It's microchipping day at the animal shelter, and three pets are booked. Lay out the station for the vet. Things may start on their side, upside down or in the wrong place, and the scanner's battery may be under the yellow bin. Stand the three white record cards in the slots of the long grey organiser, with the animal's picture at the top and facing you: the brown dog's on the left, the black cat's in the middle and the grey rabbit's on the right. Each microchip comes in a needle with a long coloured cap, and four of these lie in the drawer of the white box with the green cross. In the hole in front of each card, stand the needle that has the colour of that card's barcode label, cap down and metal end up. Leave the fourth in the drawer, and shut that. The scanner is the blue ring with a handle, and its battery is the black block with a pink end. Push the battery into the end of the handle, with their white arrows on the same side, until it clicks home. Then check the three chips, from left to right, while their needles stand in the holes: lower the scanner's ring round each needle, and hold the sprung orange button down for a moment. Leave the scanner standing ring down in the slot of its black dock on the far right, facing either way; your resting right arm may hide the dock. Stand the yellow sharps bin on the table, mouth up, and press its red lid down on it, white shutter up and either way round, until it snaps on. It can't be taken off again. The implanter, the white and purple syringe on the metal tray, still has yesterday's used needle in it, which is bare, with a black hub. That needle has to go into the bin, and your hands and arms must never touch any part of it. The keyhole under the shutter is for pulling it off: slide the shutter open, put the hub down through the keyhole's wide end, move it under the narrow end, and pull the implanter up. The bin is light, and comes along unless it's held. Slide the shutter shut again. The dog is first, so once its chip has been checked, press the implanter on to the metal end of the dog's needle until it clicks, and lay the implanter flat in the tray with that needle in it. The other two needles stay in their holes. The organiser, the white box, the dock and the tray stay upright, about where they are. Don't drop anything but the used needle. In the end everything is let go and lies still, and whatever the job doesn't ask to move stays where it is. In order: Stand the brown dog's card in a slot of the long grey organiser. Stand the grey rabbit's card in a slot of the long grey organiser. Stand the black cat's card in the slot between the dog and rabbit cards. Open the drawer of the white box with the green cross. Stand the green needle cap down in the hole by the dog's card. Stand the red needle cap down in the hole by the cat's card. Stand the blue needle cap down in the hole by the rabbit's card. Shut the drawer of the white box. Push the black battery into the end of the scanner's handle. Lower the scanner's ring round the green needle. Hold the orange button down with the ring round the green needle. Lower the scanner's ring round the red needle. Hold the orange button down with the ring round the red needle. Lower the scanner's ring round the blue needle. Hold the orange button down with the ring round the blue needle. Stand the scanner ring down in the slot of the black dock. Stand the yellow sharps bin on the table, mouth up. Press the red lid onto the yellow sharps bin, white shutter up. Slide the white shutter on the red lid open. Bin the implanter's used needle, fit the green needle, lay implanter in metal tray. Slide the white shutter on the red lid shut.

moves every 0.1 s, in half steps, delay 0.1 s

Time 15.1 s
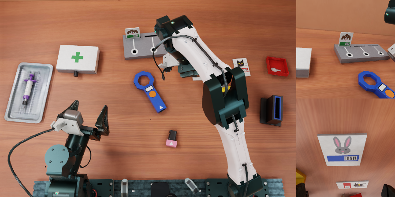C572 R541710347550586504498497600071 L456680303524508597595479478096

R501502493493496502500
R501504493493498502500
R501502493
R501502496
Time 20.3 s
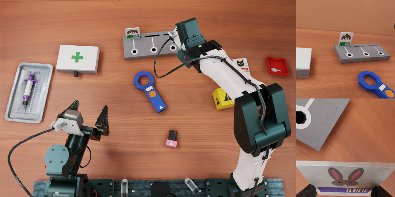C572 R535703366509577563578455544053 L456680303524508597595479478096

R445486534547546593500
R451494527538534582500
R456502521528526569500
R464508514517518551500
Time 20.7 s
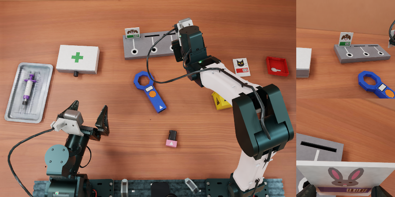C572 R529700373493556583597485518053 L456680303524508597595479478096

R471518510510512537500
R480530502502506523500
R484532497497502510500
R485526496496502505500
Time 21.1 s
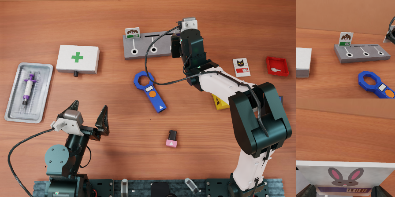C572 R527699375490549586599499512053 L456680303524508597595479478096

R487520497
R487520497
R487520497
R491518498
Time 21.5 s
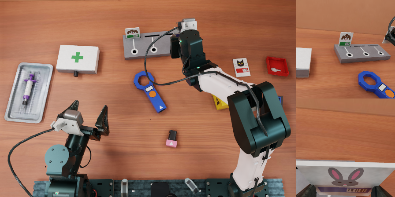C572 R526700375489550586599501512053 L456680303524508597595479478096

R497510500
hold
hold
hold
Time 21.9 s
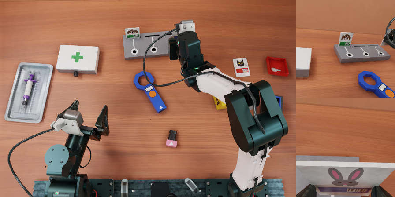C572 R525702374489550586599501512053 L456680303524508597595479478096

R489502525
R479504550504502501500
R470502569506502502500
R469492574509502502500
R478494554506502502500
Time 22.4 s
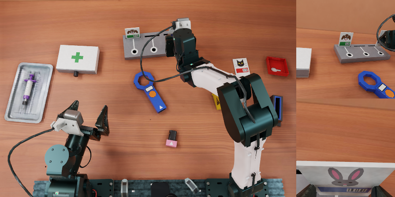C572 R522706381489551586599501512053 L456680303524508597595479478096

R487506534501500498500
R494512516
R497510513498500499500
R497496513
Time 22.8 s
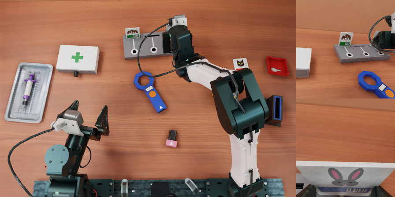C572 R520711385490551585599500511053 L456680303524508597595479478096

R497486513
R497486510
R497488510
R498486512
R498486512
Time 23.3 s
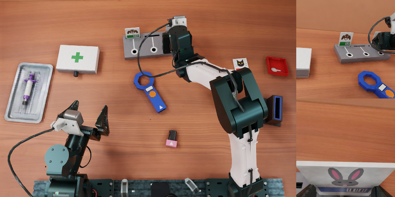C572 R520711385490551585599500511053 L456680303524508597595479478096

R497488510
R499490507
R500496503
hold
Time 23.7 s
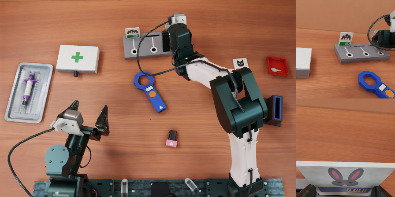C572 R520709386490550586599501511053 L456680303524508597595479478096

hold
R500504500
R500508500498500499500
R500512500
R500512500497500497500
R500512500
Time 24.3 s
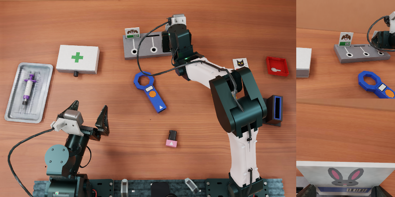C572 R520711386490551585599500511053 L456680303524508597595479478096

R500514503
R499518504
R499522504
R499518502
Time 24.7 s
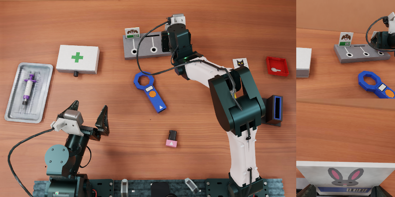C572 R520713387490552585599500511053 L456680303524508597595479478096

R499506502
hold
hold
hold
R499498502502500501519
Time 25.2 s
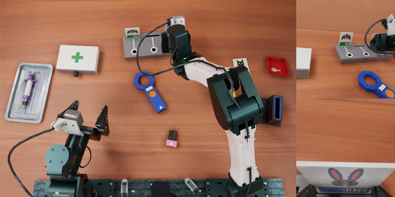C572 R520714387491553584599500511053 L456680303524508597595479478096

R499498502502500501519
R499500502502500501512
hold
hold
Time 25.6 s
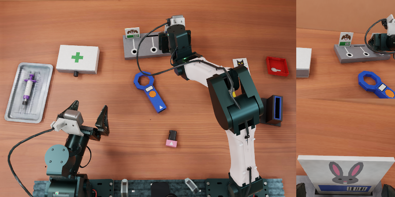C572 R519714387490552585599500511071 L456680303524508597595479478096

hold
R501482477
R503464456
R511446444502500501500
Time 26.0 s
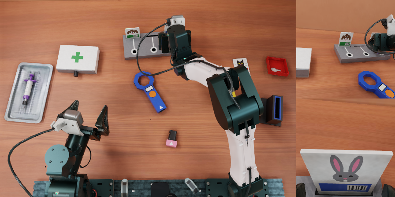C572 R520715385491554584599499512071 L456680303524508597595479478096

R514414446506502502500
R540404465502506501500
R566416475491508498500
R611442474469510490500
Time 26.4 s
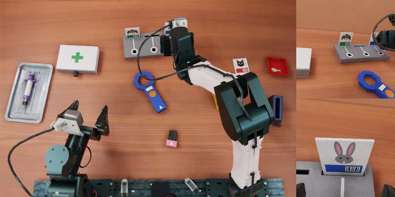C572 R522705379491556583599498512071 L456680303524508597595479478096

R648454473455510483500
R667448479449508486500
R666440483449502489500
R661456477444498498500
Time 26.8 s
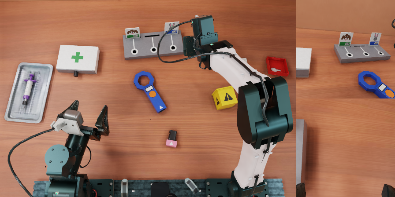C572 R551707371507584554599489505071 L456680303524508597595479478096

R659482470442496503500
R639522463440492509500
R618550453439490514500
R579540462452488514500
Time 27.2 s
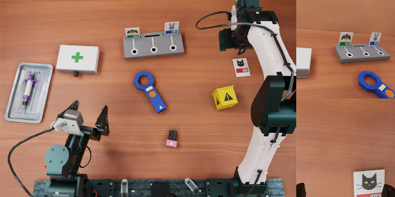C572 R579706364508598519600491505071 L456680303524508597595479478096

R551522470467488514500
R525504479480490512500
R515500479484492510500
R509500486491494508500
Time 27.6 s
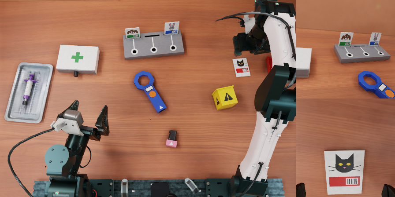C572 R586709361503600503600497509071 L456680303524508597595479478096

R503502490494496508500
R501502490495498506500
R501500490496500505500
R501500490496500505500
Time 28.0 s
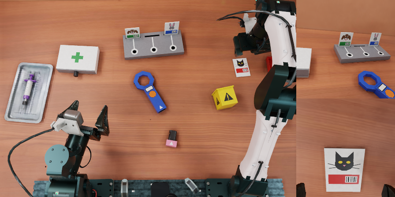C572 R586709361502600502599497511071 L456680303524508597595479478096

R501500490496500505500
R502500491
R501500496
hold
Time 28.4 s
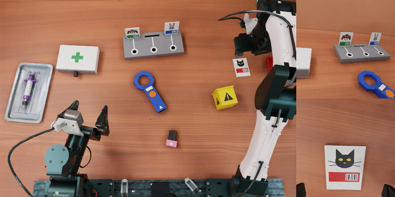C572 R586709360501600501599499511071 L456680303524508597595479478096

hold
hold
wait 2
R500518494497500500510
R499538492496500502510
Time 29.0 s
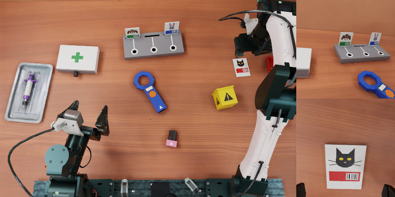C572 R586709359500600501599500511076 L456680303524508597595479478096

R499554489494500500505
R501560493
R501554496
R502552494
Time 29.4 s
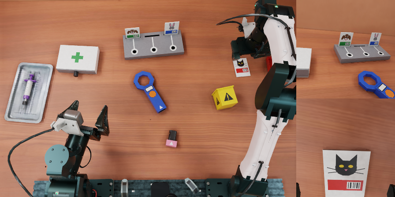C572 R586716359500600500599500511081 L456680303524508597595479478096

R501550493
R501546493497500500500
R501542493
R501536496
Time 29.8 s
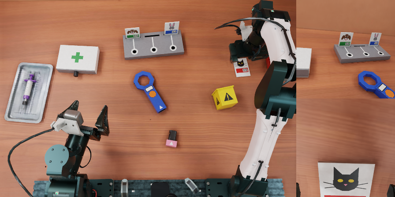C572 R586721360500600500599500511081 L456680303524508597595479478096

R502528494
R502524494
R501518496
R501516496
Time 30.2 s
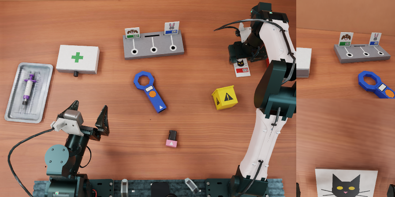C572 R586722360500600500599500512081 L456680303524508597595479478096

R501516493
R500516494
R501514493
R501508496
R501504498
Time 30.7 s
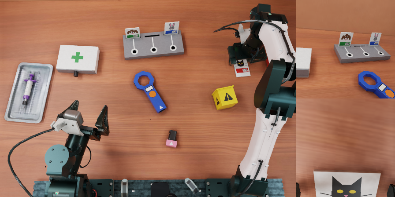C572 R586724359500600499599500511081 L456680303524508597595479478096

hold
hold
hold
R500502500502502501467
R500502500502502501467
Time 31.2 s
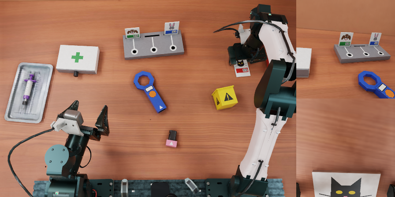C572 R586724359500600499599500511064 L456680303524508597595479478096

R500500497500500500484
R500500494500500500495
R498500496500500500495
R500500494500500500495
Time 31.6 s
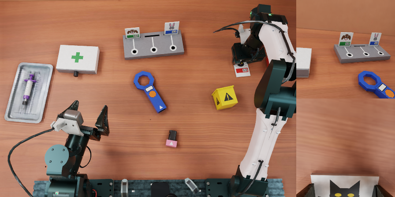C572 R586724359500600500599500511053 L456680303524508597595479478096

R496470499500500500505
R492440501503498500500
R476404501510496495500
R464368509521492491500
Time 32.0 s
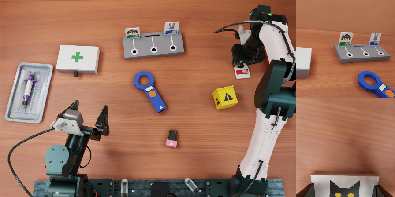C572 R586723357499600496599501511053 L456680303524508597595479478096

R441354505530488486500
R421352501537484481500
R394388492546480473500
R378426489556480468500
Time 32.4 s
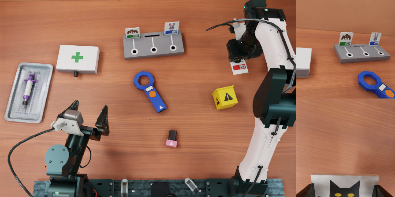C572 R573707357505599512598493521053 L456680303524508597595479478096

R358444488568482469500
R349444493580484471500
R351436500588492480500
R355434501590500487500
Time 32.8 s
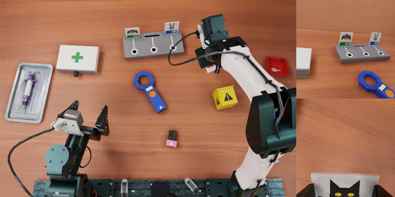C572 R544704358510583554591470529053 L456680303524508597595479478096

R364434503587508500500
R368438501584510509500
R385442503575514519500
R399464501562516523500
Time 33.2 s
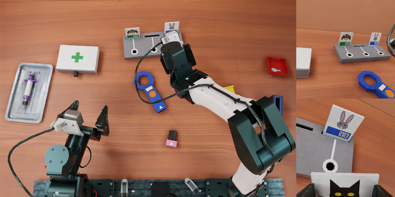C572 R516694361501545589593467515053 L456680303524508597595479478096

R420506498546516523500
R429524497539516525500
R451530496529514522500
R464528496523512519500
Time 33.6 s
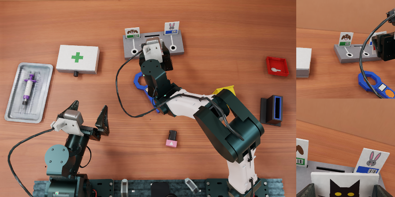C572 R501698362499522598597478506053 L456680303524508597595479478096

R477504499519510518500
R482488503516508516500
R485476503512506513500
R486468504509506511500
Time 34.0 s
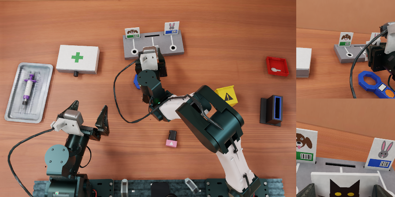C572 R500703361501515599598482502053 L456680303524508597595479478096

R485468503508504509500
R483466504508504509500
R483468504508504509500
R483468504508504509500
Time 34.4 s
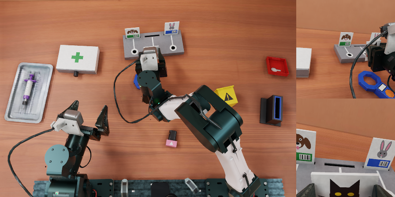C572 R500702361502514599599483501053 L456680303524508597595479478096

R487474502506502508500
R494486500503502505500
R499490502
R499492502
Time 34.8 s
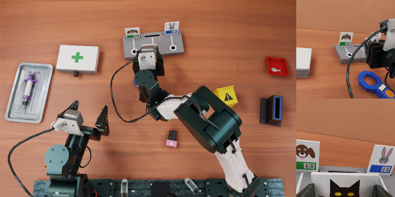C572 R498699362502512599599486499053 L456680303524508597595479478096

R499494502
R498496499
R498496499
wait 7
R511496527502498504500
R522494555506498508500
R522490592513490516500
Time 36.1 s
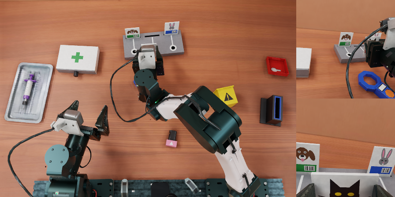C572 R498698363502511599599487499053 L456680303524508597595479478096

R527500620513484519500
R516522605507478514500
R500528581505474512500
R486536548501476508500
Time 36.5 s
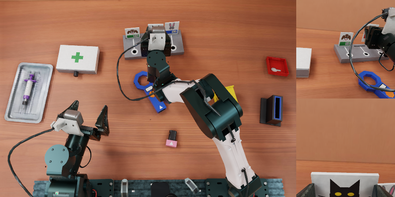C572 R505694382498502600600499502053 L456680303524508597595479478096

R478548526496480505500
R485554511493486499500
R496552507493492496500
R502540507494496498500
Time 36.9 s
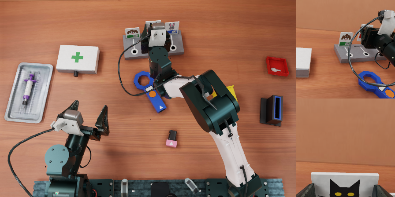C572 R501698384490502599600501510053 L456680303524508597595479478096

R503532505
R505528507
R506528508
R506528508
R506528508
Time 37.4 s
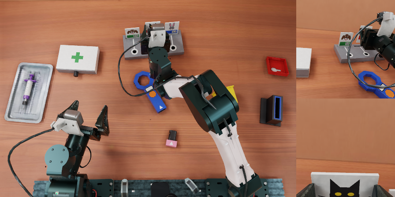C572 R501698384490502599599502510053 L456680303524508597595479478096

R505526504
R505514504
R505504504
hold
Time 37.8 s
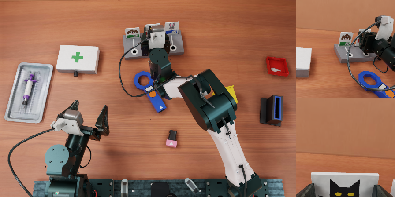C572 R501702384489504599599501511053 L456680303524508597595479478096

hold
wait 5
R498504499
R498508499498500499500
R500512497
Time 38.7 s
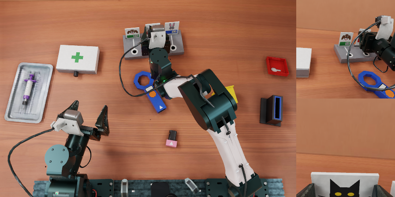C572 R501702385489504599599501511053 L456680303524508597595479478096

R500514497
R498516499497500497500
R497518500
R495516503
